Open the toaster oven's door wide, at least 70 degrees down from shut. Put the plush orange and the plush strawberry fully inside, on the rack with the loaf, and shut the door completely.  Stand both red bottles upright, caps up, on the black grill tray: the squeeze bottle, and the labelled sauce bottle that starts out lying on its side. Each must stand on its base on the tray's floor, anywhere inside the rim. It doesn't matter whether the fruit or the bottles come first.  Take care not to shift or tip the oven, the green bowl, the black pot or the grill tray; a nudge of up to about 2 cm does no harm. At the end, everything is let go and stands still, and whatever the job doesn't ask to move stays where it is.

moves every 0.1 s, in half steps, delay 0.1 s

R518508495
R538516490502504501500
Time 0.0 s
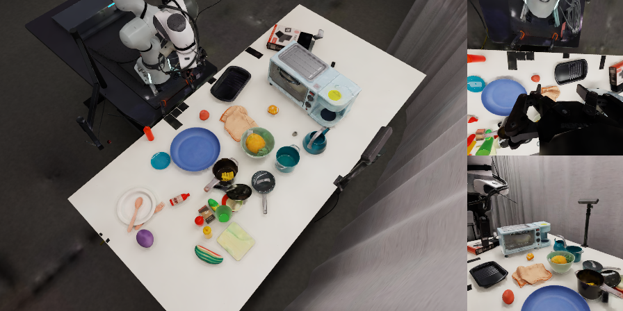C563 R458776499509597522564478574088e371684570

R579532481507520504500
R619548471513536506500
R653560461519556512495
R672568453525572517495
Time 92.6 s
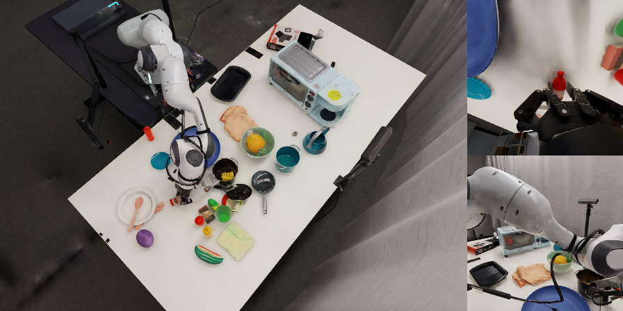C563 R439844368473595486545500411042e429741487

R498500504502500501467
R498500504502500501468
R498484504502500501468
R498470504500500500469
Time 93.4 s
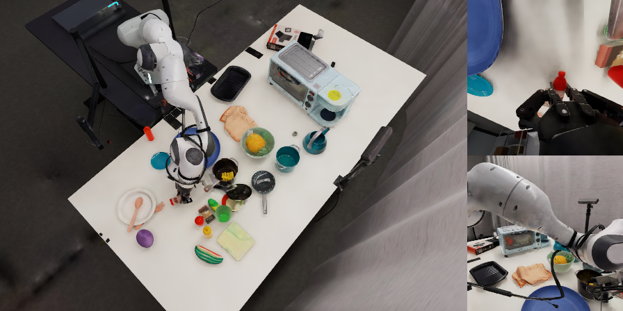C563 R440840367473595486546499411031e429739487

R546408638522490486490
R553412669532484480490
R554420689541480471490
R553426700544478464490
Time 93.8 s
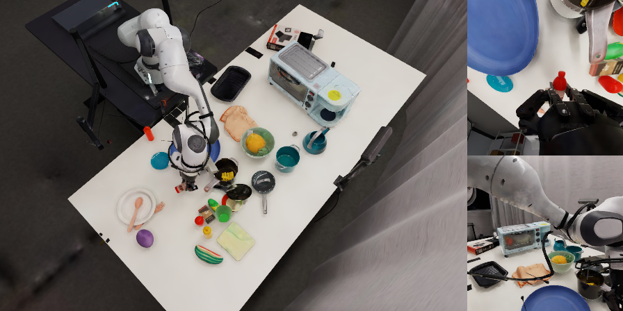C563 R447828378477597492550504413031e429726494

R551436704545478462490
R551442705546478460490
R548452706546478460490
R547456704546478460490
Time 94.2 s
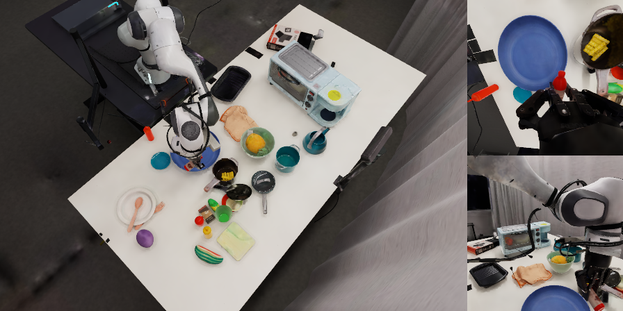C563 R457818407495599516562515423031e424709503

R545462703545478462490
R544466700545478462490
R544472700544480464490
R543478697544480464490
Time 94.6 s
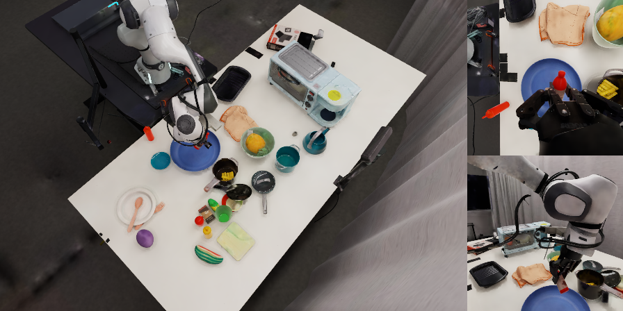C563 R466813434509591539575520437031e419701509

R542484697544480464490
R538488695544480464490
R537492692544482464490
R535496691544482466490
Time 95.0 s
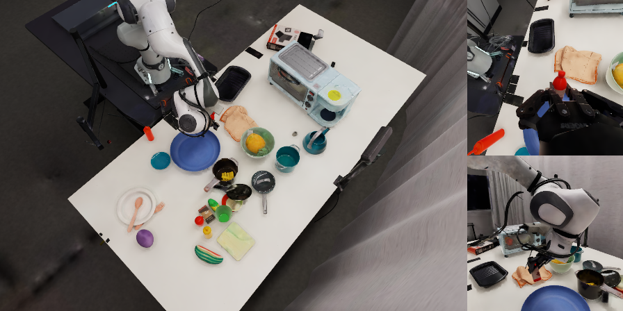C563 R474811461518577561586518452031e417697513

R536502689544482466490
R536508689544482466490
R535516687543482468490
R533524681545482468490
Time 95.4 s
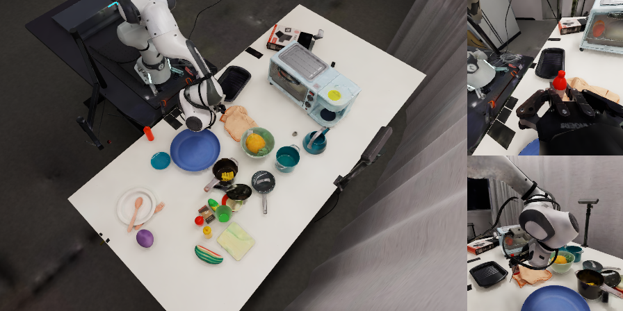C563 R480811484521559578593512465031e418697514

R531536667539486475490
R531546655535488479490
R527554636525492486490
R523556621518496491490
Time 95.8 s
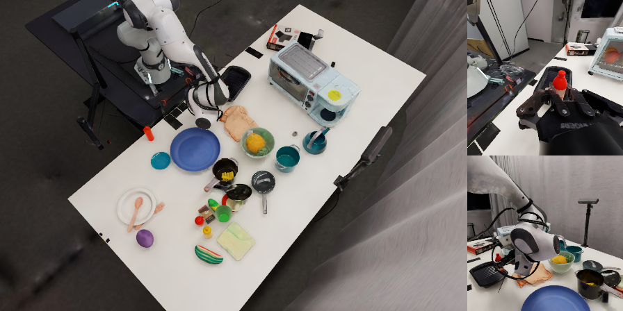C563 R486814509520539590597502477031e421699513

R517562588510500498490
R511570563
R504572538
R498574521498504504490
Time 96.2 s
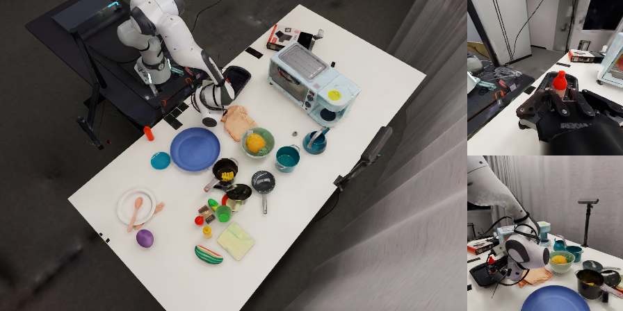C563 R490821524519529594598498481031e426704511

R496566512497506505490
R498558508497506505490
R500542504497504505490
R501530503497504505490
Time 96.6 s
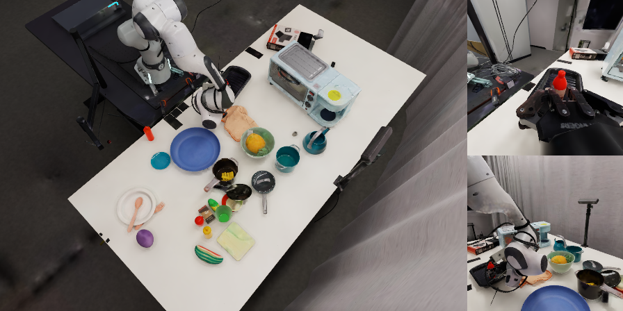C563 R490828526519529594598498481031e429707508

R502522501497504505490
R502518501496504507490
R502518501496504507490
R501518503496504507490
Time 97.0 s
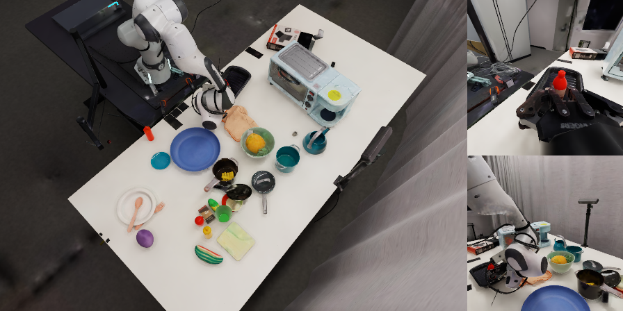C563 R490830526519529594598498481031e429708507

R500516504498504508490
R497512505499502506490
R496508505
R496502503
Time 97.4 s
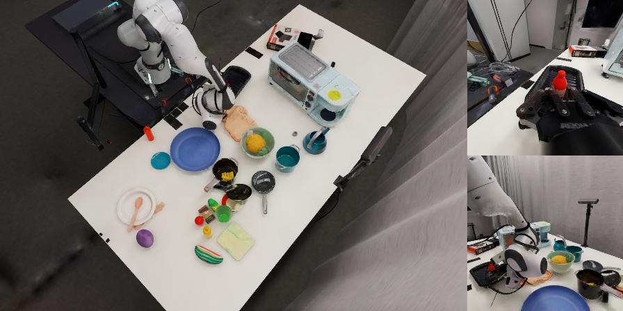C563 R490832526520530593598499480031e430709507

hold
hold
R497496501
R497496501
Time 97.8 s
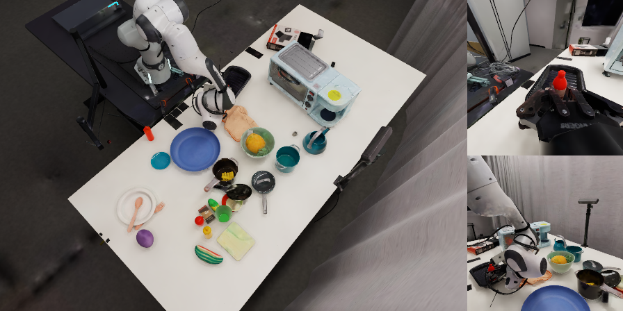C563 R490832527520530593598500479031e431709507

R497496501
R497496501
R500496500
R500496500
R500496500
R500496500500500500527
R500496500500500500527
R500498500500500500527
R500498500500500500519
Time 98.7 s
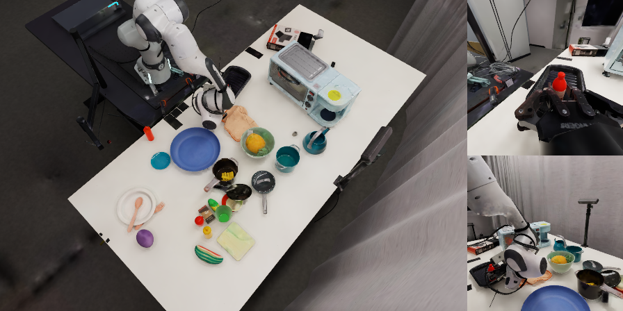C563 R490832527520530593598500479043e430709508

R495488482500500500510
R491478464
R484462437
R477448415
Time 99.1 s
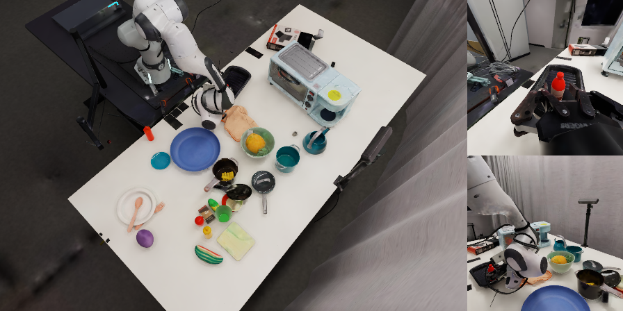C563 R490831525521531593598500478058e429708508

R449440390498488499500
R422438373492480498500
R387450367482464496500
R367460368475452492500
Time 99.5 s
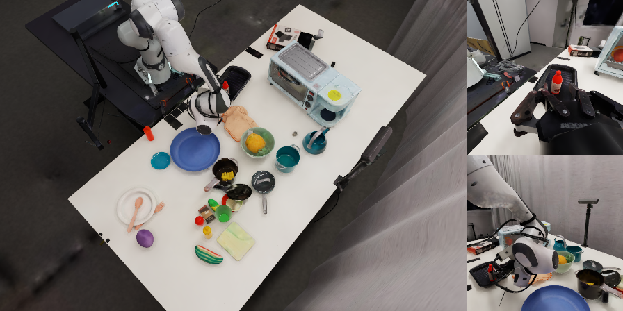C563 R483823510518534592598498482058e425706508

R351474373471442490500
R346482378470438489500
R344486378468436489500
R343488380468436489500
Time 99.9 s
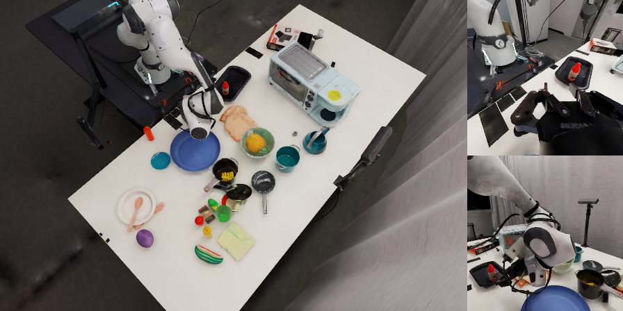C563 R462819492497549587600493507058e421703508

R342486378468436489500
R342488373468438489500
R344488370466438488500
R344488370466438488500
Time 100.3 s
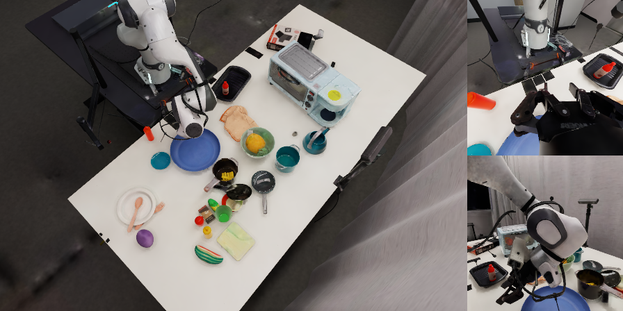C563 R440817475476564573592493537058e417699511

R345484370466438488500
R348480374466438488500
R364478386473448491500
R378476400480458495500
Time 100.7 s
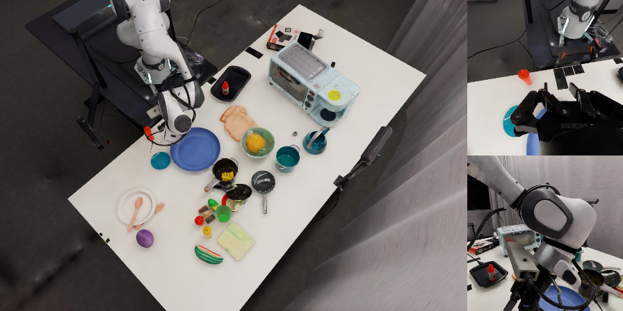C563 R418814455462578551578497562058e411694515

R403486425488470496500
R424498442494480499500
R443516470497486501500
R457530488499488502500
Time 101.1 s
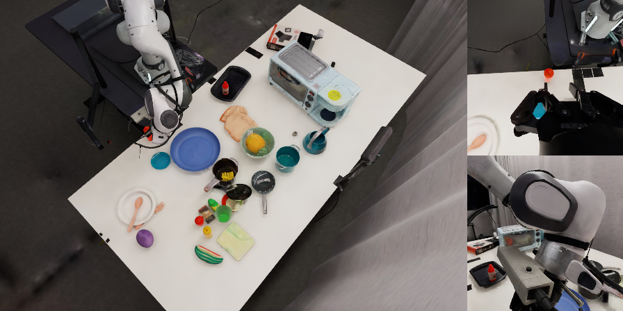C563 R406811445460582540571500571058e407692517

R468528493501490503500
R477520493501490503500
R479512488501490503500
R481508484501490503500
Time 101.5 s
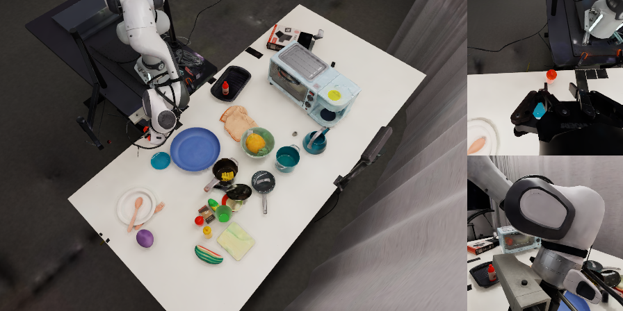C563 R403814446460582540570500571058e407692517

R481506484501490503500
R481506484501492503500
R485508486501494503500
R489508490
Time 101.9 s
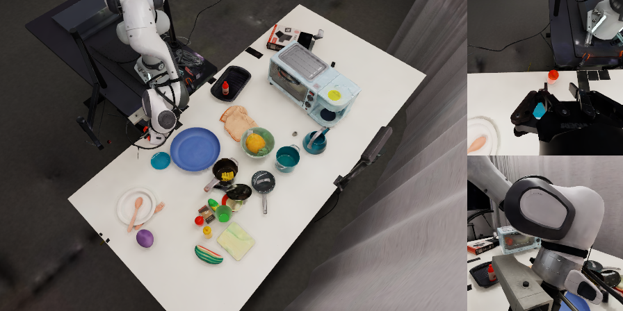C563 R402814445458582539568500573058e407692516

R496508494
R501506494
R504502495
R504498495
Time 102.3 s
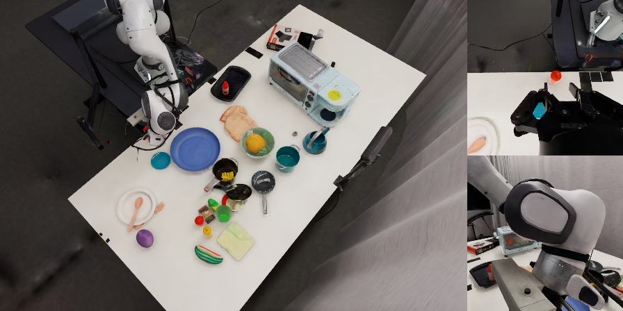C563 R400815444457582539567500574058e407693516

R503496495
R502496496
hold
hold
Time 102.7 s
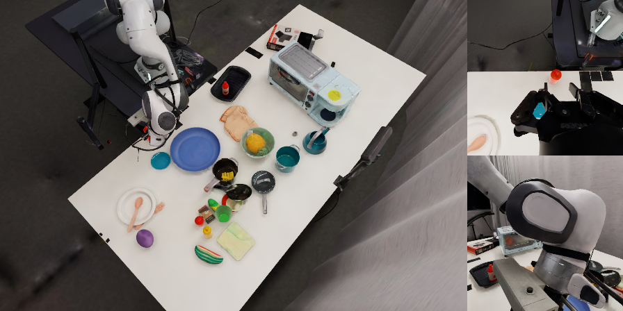C563 R401815444457582538567500574058e407693515

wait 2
R492514512
R485528522
R472550533
R463570544
R461572543
